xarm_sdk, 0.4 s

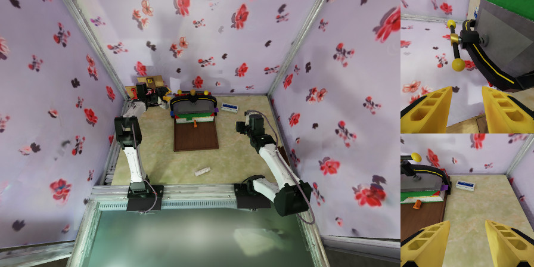R 330 -267 217, 81 2 -58, 2 -100 0, 57. L 574 186 203, 51 -81 -29, -18 23 -96, 47. Camera -167 -2 963, 50 -1 -86, -2 -100 0
right.set_servo_cartesian([330.0, -266.7, 216.7, -179.7, -54.3, 1.1])
right.set_gripper_position(523)
left.set_servo_cartesian([573.7, 186.0, 203.3, -106.6, -1.6, -147.2])
left.set_gripper_position(427)

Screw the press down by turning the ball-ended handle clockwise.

right.set_servo_cartesian([330.0, -266.7, 216.4, -179.7, -54.3, 1.1])
right.set_gripper_position(528)
left.set_servo_cartesian([523.7, 201.6, 241.0, -103.9, 2.2, -148.7])
left.set_gripper_position(438)
